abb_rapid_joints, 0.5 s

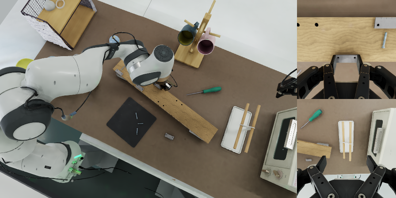R joints -1 6 6 -79 -2 82 6, 565 -369 381, -5 -5 -100, 0 -100 5, 88. L joints 3 23 -42 -109 19 126 151, 532 93 72, 0 0 -100, 25 97 0, 45. Camera 228 16 979, 23 10 -97, 41 -91 0
T_ROB_R: MoveAbsJ [-1.5,6.3,5.9,-78.8,-2.4,81.8,5.9], vmax, fine, tool0;
T_ROB_R: g_MoveTo 87.6;
T_ROB_L: MoveAbsJ [3.4,23.2,-42.2,-109.3,18.7,126.2,150.9], vmax, fine, tool0;
T_ROB_L: g_MoveTo 45.4;

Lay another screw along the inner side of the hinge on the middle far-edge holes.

T_ROB_L: MoveAbsJ [4.6,20.4,-43.2,-110.4,16.7,125.2,147.9], vmax, fine, tool0;
T_ROB_L: g_MoveTo 58.0;
